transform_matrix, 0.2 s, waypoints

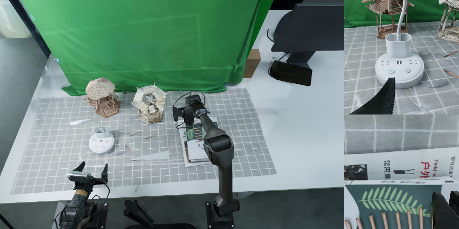R 443 -165 76, 11 3 -99, 99 9 11, 10. L 176 277 140, 95 -10 -28, -11 -99 -1, 100. Camera -111 -49 1025, 54 -3 -84, -2 -100 2
right matrix: -0.090 0.990 0.106 0.443 0.996 0.087 0.029 -0.165 0.020 0.108 -0.994 0.076; gripper: 0.010
left matrix: 0.280 -0.112 0.953 0.176 -0.045 -0.994 -0.104 0.277 0.959 -0.014 -0.284 0.140; gripper: 0.100

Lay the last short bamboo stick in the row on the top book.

right matrix: 0.144 0.987 0.068 0.393 0.988 -0.147 0.043 -0.097 0.053 0.061 -0.997 0.075; gripper: 0.009
left matrix: 0.280 -0.112 0.953 0.177 -0.044 -0.994 -0.104 0.277 0.959 -0.013 -0.283 0.140
